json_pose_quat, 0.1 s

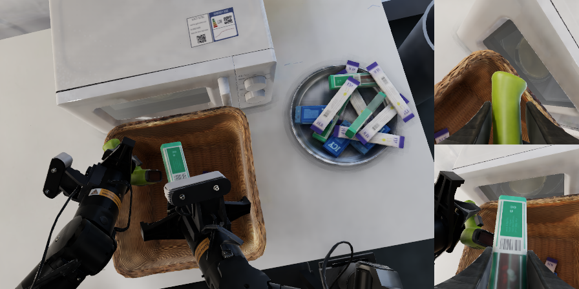R 225 -2 313, 70 34 -63, 10 -91 -39, 32. L 309 116 257, 67 -3 -74, 57 -62 54, 31. Camera 158 -104 889, 22 6 -97, -16 -98 -10
{"right": {"position": [0.225, -0.002, 0.313], "rotation": [0.205, -0.901, 0.033, -0.380], "gripper": 0.032}, "left": {"position": [0.309, 0.116, 0.257], "rotation": [0.169, 0.841, 0.402, 0.320], "gripper": 0.031}}

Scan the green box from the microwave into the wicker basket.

{"right": {"position": [0.212, -0.009, 0.299], "rotation": [0.184, -0.902, 0.037, -0.388], "gripper": 0.029}, "left": {"gripper": 0.000}}
